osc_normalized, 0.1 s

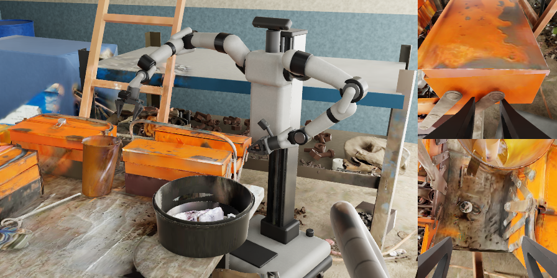R 447 -429 267, 42 3 -91, 46 -87 18, 68. L 149 22 150, 33 -86 -38, -94 -31 -10, 25. Camera 1678 1152 887, -70 -63 -34, -67 75 0

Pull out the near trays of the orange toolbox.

[0.000, 0.000, 0.000, 0.000, 0.000, 0.000, -0.53, -0.002, 0.032, 0.013, -0.022, -0.048, 0.035, 0.36]
